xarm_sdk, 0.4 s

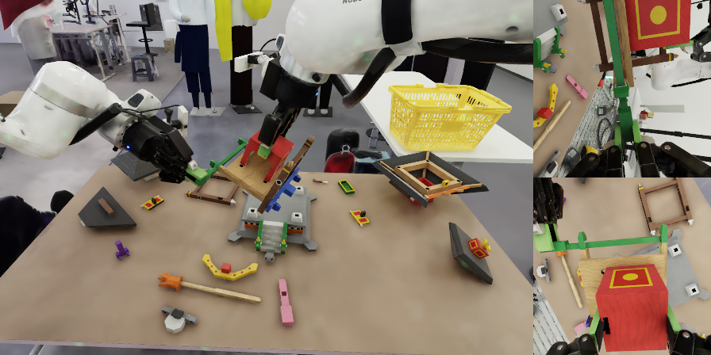R 440 15 281, 14 29 -95, 91 -42 0, 69. L 376 159 239, -40 -85 -35, -15 -31 94, 14. Camera -101 18 577, 82 1 -57, 3 -100 2
right.set_servo_cartesian([440.4, 15.4, 281.2, -180.0, -18.9, 65.1])
right.set_gripper_position(666)
left.set_servo_cartesian([375.8, 159.5, 239.2, 110.3, 0.1, -25.2])
left.set_gripper_position(135)

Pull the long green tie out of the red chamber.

right.set_servo_cartesian([441.0, 16.1, 281.4, -180.1, -19.0, 65.1])
right.set_gripper_position(278)
left.set_servo_cartesian([329.7, 181.0, 238.6, 110.4, 0.0, -25.3])
left.set_gripper_position(0)
